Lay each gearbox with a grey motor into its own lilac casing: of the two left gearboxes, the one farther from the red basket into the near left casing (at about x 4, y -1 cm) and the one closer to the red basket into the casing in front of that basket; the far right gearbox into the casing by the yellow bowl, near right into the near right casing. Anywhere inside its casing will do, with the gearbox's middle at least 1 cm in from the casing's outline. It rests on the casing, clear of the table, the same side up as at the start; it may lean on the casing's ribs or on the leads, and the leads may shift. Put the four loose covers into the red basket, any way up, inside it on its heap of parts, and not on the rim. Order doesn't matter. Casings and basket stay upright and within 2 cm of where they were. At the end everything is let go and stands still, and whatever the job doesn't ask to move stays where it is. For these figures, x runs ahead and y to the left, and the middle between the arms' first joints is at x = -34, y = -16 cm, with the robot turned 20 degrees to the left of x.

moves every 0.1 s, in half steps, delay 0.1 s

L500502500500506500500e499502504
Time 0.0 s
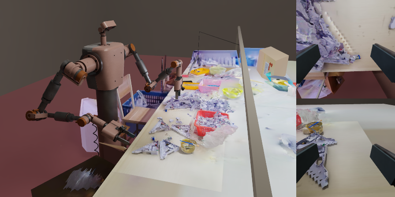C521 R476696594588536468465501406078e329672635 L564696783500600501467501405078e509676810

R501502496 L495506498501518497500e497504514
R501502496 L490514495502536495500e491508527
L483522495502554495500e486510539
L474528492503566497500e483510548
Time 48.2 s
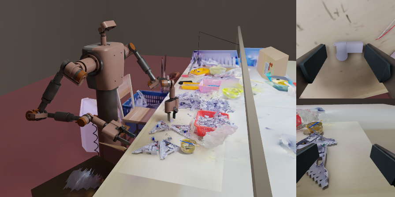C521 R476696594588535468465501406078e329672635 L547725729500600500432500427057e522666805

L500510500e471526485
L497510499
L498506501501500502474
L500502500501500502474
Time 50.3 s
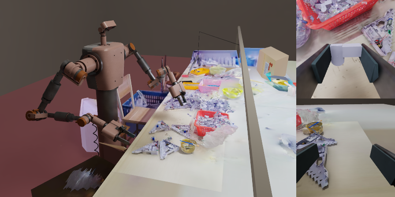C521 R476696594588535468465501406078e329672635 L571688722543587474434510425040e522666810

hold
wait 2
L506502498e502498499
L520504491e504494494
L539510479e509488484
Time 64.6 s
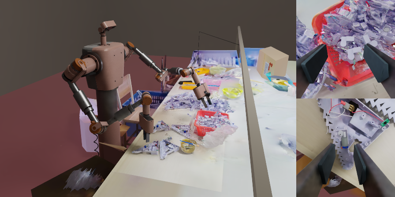C521 R497711620500600500542500409027e430679602 L614689713542587473434509425055e536644798

hold
R508500505e506498504
R532504518502502499500e523494515
R562508535504504499500e542486529
R584510550506504498500e561478544
R596510565506504500500e571470555
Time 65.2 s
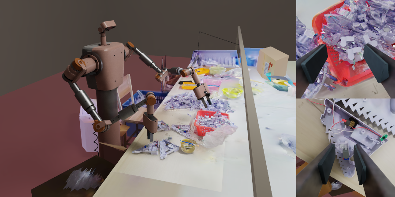C521 R506713625500600502540502409027e436677606 L614689713542587473434509425055e536644798

R600510577e578460563
R598510584e578454568
R587510583498500501500e571452568
R572510576496500501500e562452565
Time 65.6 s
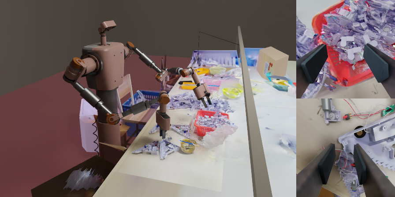C521 R526715640500600504538504408027e451669618 L614689713542587473434509425055e536644798

R558506566494500500500e550456556
R542504551e537464544
R524500530498498501500e521478529
R509500512e509490512
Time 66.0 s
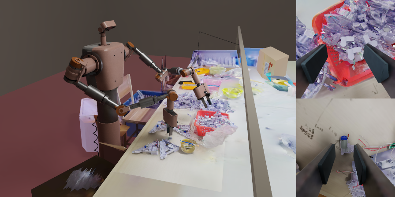C521 R537716652500600501538501408027e460662629 L614689713542587473434509425055e536644798

hold
hold
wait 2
R503510501
R503522503498502501500
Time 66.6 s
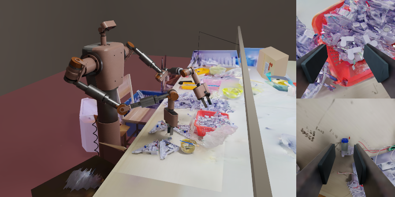C521 R538717653500600500538500408027e461661630 L614689713542587473434509425055e536644798

R503528501498504501500
R503528501500504500500
R503532501
R500534500
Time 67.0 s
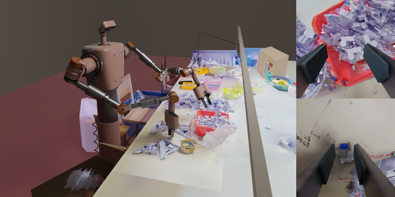C521 R539722653500600500537500407027e461661631 L614689713542587473434509425055e536644798

R498524501
R498514501
R500506500500500500479e500498489
R500502500500500500479e502498489
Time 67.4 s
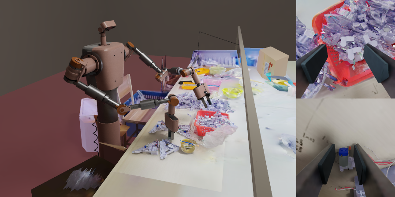C521 R539726654500600500536500407019e460661631 L614689713542587473434509425055e536644798

R497502499500500500495
R500500500
hold
R499472498
R499444498
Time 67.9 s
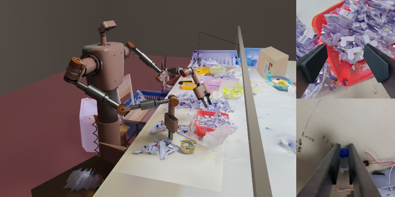C521 R538725653499600500536500407011e461661629 L614689713542587473434509425055e536644798

R499434492500488500490
R496434484500478500490
R498462490499486498490
R501488496
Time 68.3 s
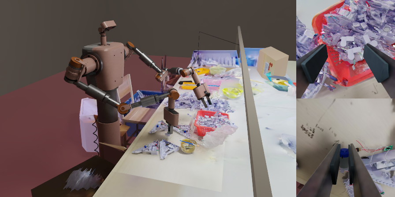C521 R538714652500600500544500410011e462659627 L614689713542587473434509425055e536644798

hold
hold
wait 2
R495500485501496502490e496504489
R483502442503488501490e482516462
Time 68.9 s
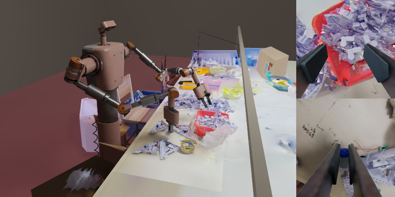C521 R538713651501600500546500411011e462659625 L614689713542587473434509425055e536644798

R464504396502478499490e462530431
R452504373500474500490e450536414
R448504380498476501490e450528420
R464502417497486499490e463520445
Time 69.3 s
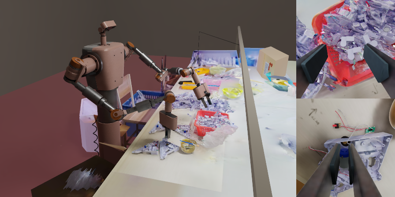C521 R531713631500600500561500421011e456664614 L614689713542587473434509425055e536644798

R483500466e483508476
R495500493
hold
hold
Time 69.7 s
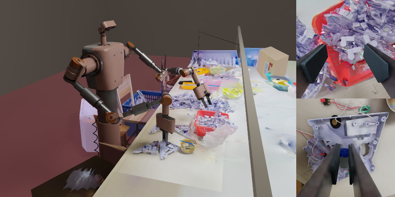C521 R527713623501600500565499424011e451667608 L614689713542587473434509425055e536644798

hold
R497518499
R494538500
R494540500
R496534501
R500520500
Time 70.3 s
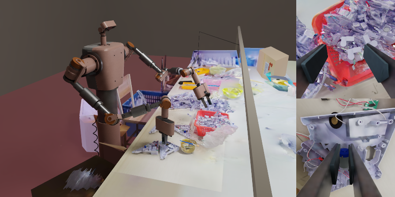C521 R526719624501600500564500424011e449668608 L614689713542587473434509425055e536644798

R500512500
R500506500500500500514
R499502498500500500512
R499502498
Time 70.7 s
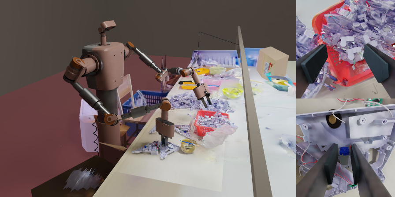C521 R526722624501600500564500423021e448669608 L614689713542587473434509425055e536644798

hold
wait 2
R500470500
R500440500
R501428502
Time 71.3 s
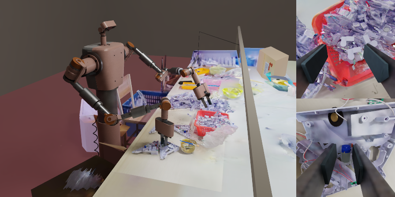C521 R526719624500600500565500424023e449668608 L614689713542587473434509425055e536644798

R503426501
R502458499
R502488499
hold
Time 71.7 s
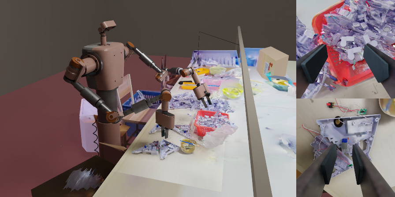C521 R527707623501600500565499424023e452665607 L614689713542587473434509425055e536644798

hold
hold
hold
hold
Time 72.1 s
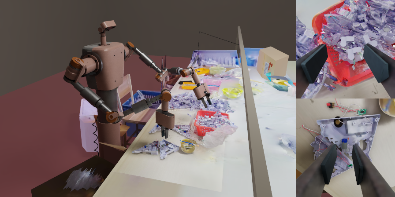C521 R527707623501600500565499424023e452665607 L614689713542587473434509425055e536644798

hold
hold
hold
hold
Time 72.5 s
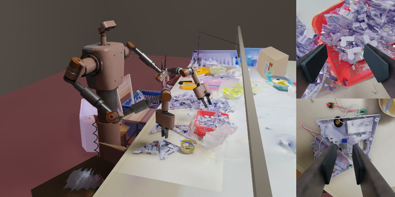C521 R527707623501600500565499424023e452665607 L614689713542587473434509425055e536644798

hold
hold
hold
hold
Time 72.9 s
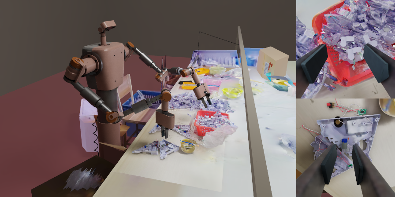C521 R527707623501600500565499424023e452665607 L614689713542587473434509425055e536644798

done
